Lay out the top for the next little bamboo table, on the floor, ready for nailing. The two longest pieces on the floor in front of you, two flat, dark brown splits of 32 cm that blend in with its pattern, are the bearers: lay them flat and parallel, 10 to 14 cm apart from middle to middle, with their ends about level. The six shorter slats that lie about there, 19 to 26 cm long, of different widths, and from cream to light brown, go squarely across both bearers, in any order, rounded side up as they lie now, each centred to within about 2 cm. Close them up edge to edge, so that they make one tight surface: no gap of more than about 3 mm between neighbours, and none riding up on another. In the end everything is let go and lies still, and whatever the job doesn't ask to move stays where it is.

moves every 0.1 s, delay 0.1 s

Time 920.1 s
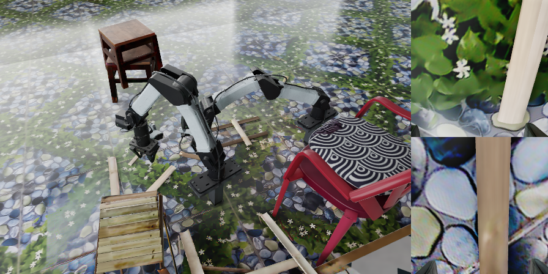C545 R488751482482598504531502595053 L434740459500600497589499453057

R501518506 L503499503
R501518506 L501499502
R502517506 L501499501
R502512505
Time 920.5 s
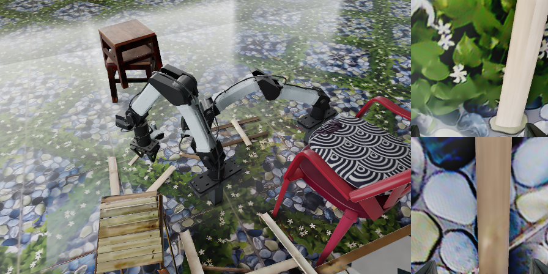C545 R489755482483598505531500595053 L435740459501600499588498453057

R500505504
R499499502
hold
hold
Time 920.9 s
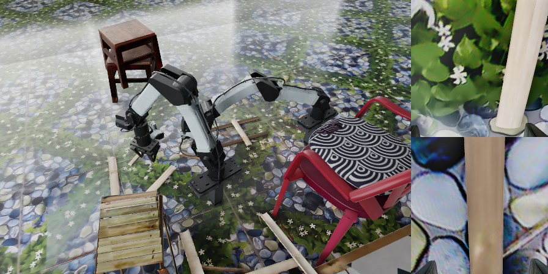C545 R489755483483598506531499595053 L435740459501600499588498453057

hold
hold
hold
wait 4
R505510502 L503499496500501500500
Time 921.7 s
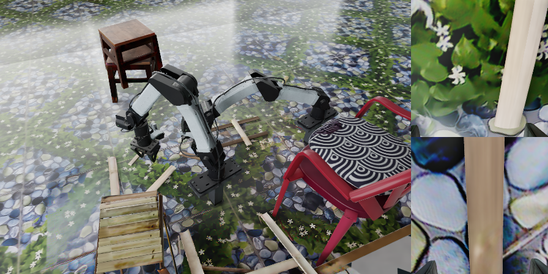C545 R489756483483598506531499595053 L435740459501600499588498453057

R508520504500499500500 L507500492
R506525503 L516505483500505500500
R497519501499499503500 L522510476500508500500
R488511499499500505495 L519525476500508500500
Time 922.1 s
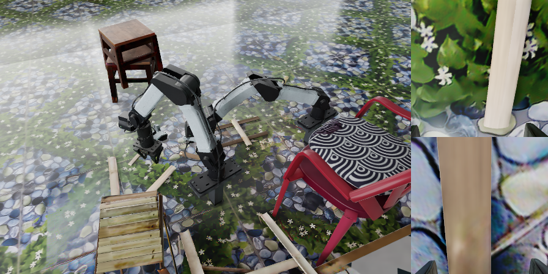C545 R493763484486599507530497595053 L441741455503600498586496450057

R492513500499500504495 L511538482500507501500
R498518501 L499540493501505503500
R501522501 L494541498501504503500
R503520502 L491527500501502503500
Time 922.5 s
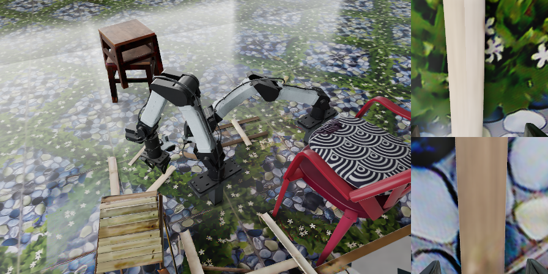C545 R490764484481598506530500595049 L446751450504600498584495445057

R504517502 L491516501501501503500
R504513502 L494508500
R503511502 L497507498
R504511502 L500507497
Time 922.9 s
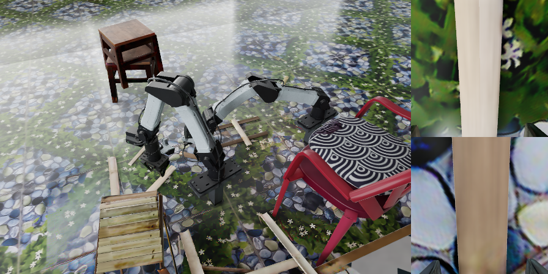C545 R490766484481598506530500595049 L444753451501600499583499445057

R503510502 L501507497
R502507502500500498490 L502507497
R502508502500500498490 L502505498
R503508502500500498486 L501502499
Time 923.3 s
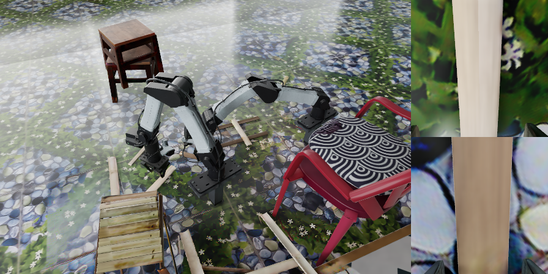C545 R490766484481598506530500595039 L444755450502600499583498445057

R504508501500500498490
R504508501500500498486
R505508501500500498490
R505508501500500498494
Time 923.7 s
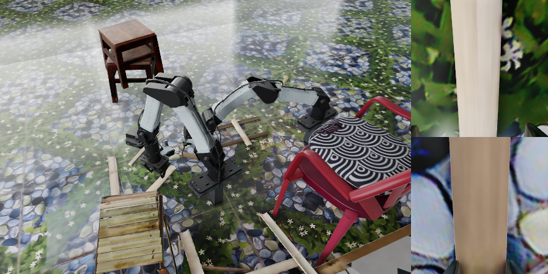C545 R490766484481598506530500595026 L444755450502600499583498445057

R505508501500500498495
R505508501500500498495
R500487500500500500505
R495466499500500503500
R500467500500500500500
R506469501500500498500
R505469501
R503469500
R501469499
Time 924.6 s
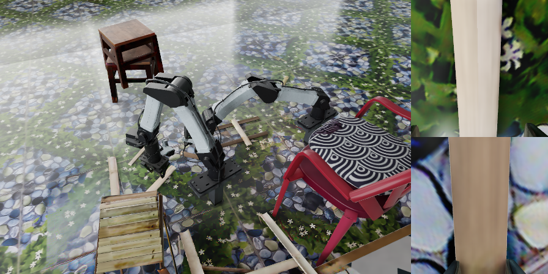C545 R491766484483598506530499595026 L444755450502600499583498445057

R500469499
R499469499
R499469499
R495470498
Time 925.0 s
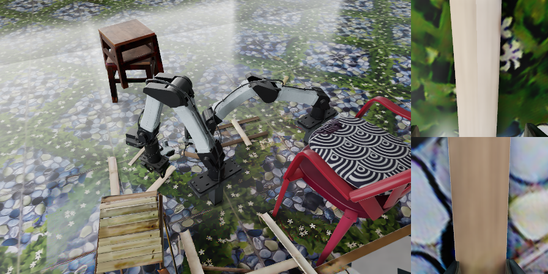C545 R494766485487599507530497595026 L444755450502600499583498445057

R489471496499500505500
R484475495499500507500
R486483496499500506500
R490492496499500504500
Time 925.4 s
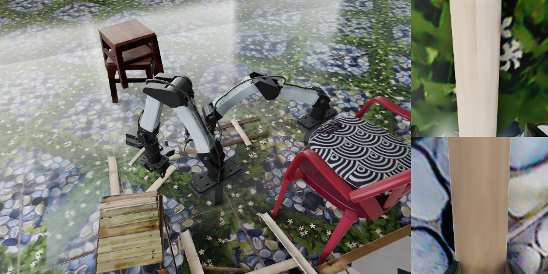C545 R493759485485599507530498595026 L444755450502600499583498445057

R493498497499500503500
R494500497
R495500498
R496501498
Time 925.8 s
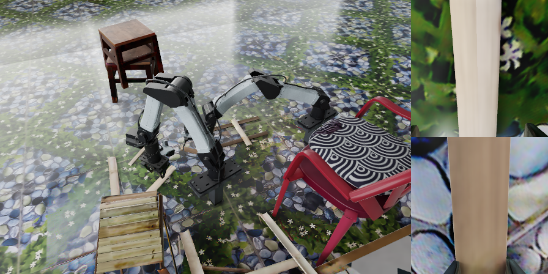C545 R491758485484598506530499595026 L444755450502600499583498445057

R498501498
R499502499
R502503500
R502503500
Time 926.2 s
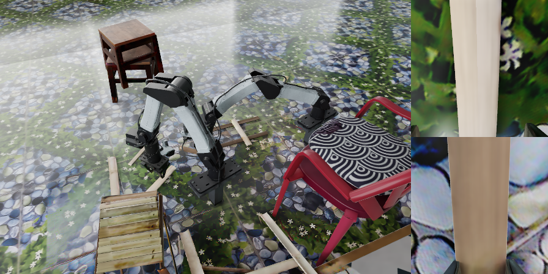C545 R490758484482598506530500595026 L444755450502600499583498445057

R502503500
R502503500
R502503501
R502503501
R502503501
R509499506501503499500
R517496511500506499500
R536492526500514498500
R545482538500522500500
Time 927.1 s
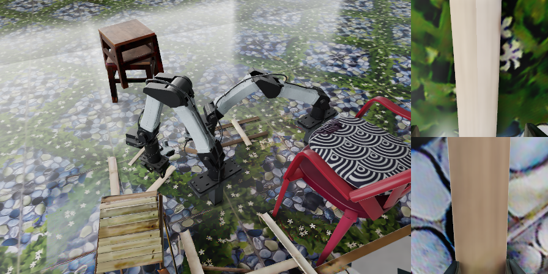C545 R498761486488599507533498594026 L444755450502600499583498445057

R546476548500528504500
R544478553500531507500
R545486554501532508500
R550493553502532507500
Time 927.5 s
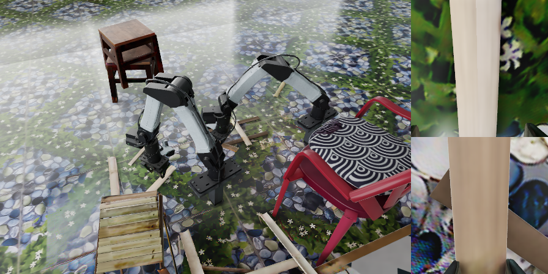C545 R518756501492599509558497581026 L444755450502600499583498445057

R552495552503532506500
R552494552503532506500
R551493553504532507500
R552494554505532507500
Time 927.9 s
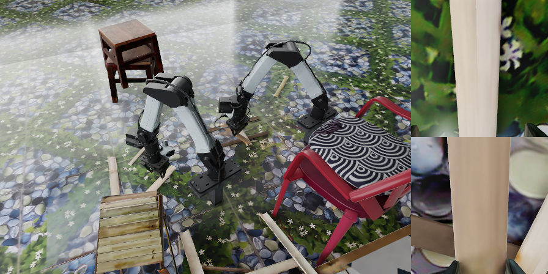C545 R538755517495599512581497559026 L444755450502600499583498445057

R546506546505527505500
R539518538505522503500
R521523524504514503500
R509523514504508503500
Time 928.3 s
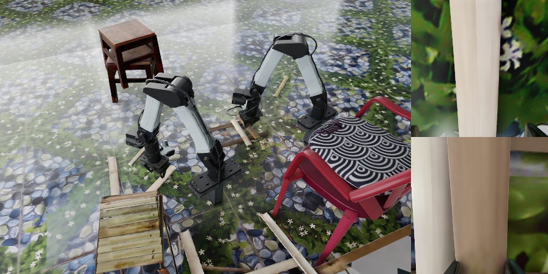C545 R552758529495599515593499537026 L444755450502600499583498445057

R504518507504504502500
R506512505503502500500
R509507504503502499500
R511506503502501498500
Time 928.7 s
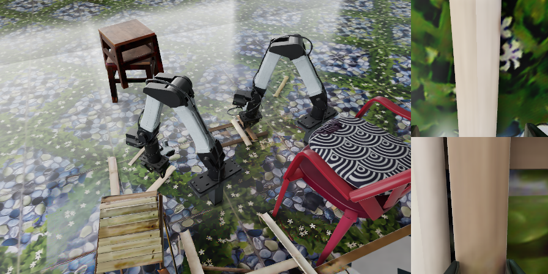C545 R550761530491598517594503535026 L444755450502600499583498445057

R513510503502501497500
R514515502502501496500
R513513502502501496514
R510509502502501497512
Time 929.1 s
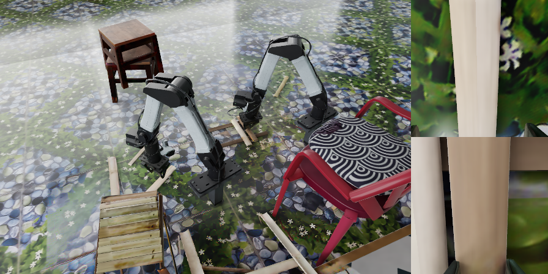C545 R551763530492598517594502535030 L444755450502600499583498445057

R508504502502501498507
R508504502
R509504502501501497500
R510504501501501497500
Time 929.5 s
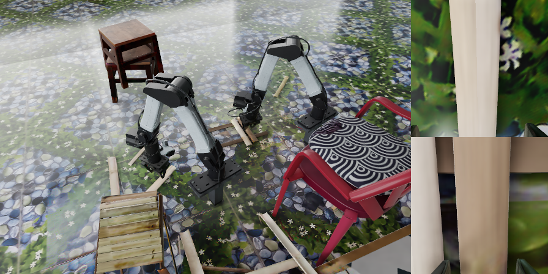C545 R550763531491598518594502534037 L444755450502600499583498445057

R509504501
R508504501
R504502501
R502500501
